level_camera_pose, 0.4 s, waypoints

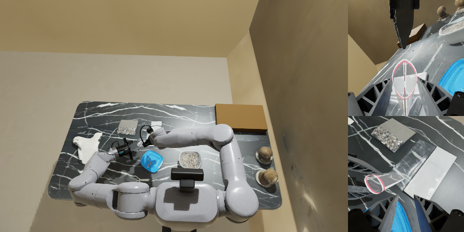R -144 1171 578, -30 87 40, 81 1 58, 22. L -211 1213 572, 85 17 49, 35 51 -79, 33. Camera 1305, 0 84 54, 100 0 0
R464793395470587540581501558022 L447803393585517549535551421033

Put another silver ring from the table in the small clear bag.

R500800413476591535582500557023 L447803393585517549535551421020
